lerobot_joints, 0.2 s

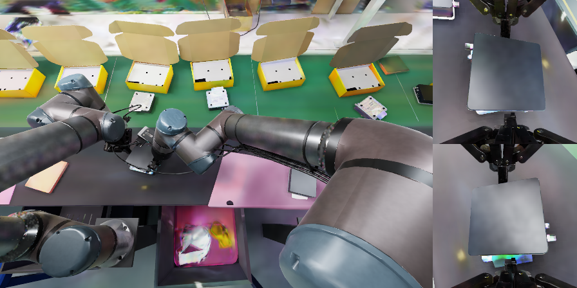R joints 136 -61 104 -146 -71 167, 286 239 54, -9 38 -92, 87 -41 -26, 0. L joints 76 -87 129 -113 -105 -78, 334 370 55, -35 -17 -92, -87 41 26, 1. Camera 72 5 750, 39 0 -92, 0 -100 0
{"right_j1.pos": 136.4, "right_j2.pos": -61.1, "right_j3.pos": 103.7, "right_j4.pos": -146.4, "right_j5.pos": -70.6, "right_j6.pos": 167.5, "right_grip.pos": 0, "left_j1.pos": 75.9, "left_j2.pos": -87.1, "left_j3.pos": 128.9, "left_j4.pos": -113.4, "left_j5.pos": -105.0, "left_j6.pos": -78.2, "left_grip.pos": 1}

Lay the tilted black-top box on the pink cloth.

{"right_j1.pos": 136.7, "right_j2.pos": -60.2, "right_j3.pos": 102.4, "right_j4.pos": -146.0, "right_j5.pos": -70.6, "right_j6.pos": 167.6, "right_grip.pos": 0, "left_j1.pos": 74.9, "left_j2.pos": -87.2, "left_j3.pos": 129.4, "left_j4.pos": -113.7, "left_j5.pos": -105.3, "left_j6.pos": -79.1, "left_grip.pos": 0}
